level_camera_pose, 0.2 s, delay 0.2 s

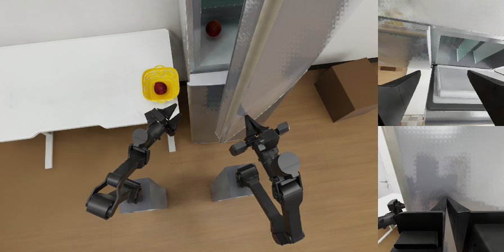R 185 711 265, -40 1 92, 92 0 40, 1. L -49 900 369, 70 -9 71, -17 -98 4, 84. Camera 1224, 0 95 32, 100 0 0
R546678316460501592592500540001 L488725342570491571483402504084

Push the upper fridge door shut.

R544678323461502592592501539002
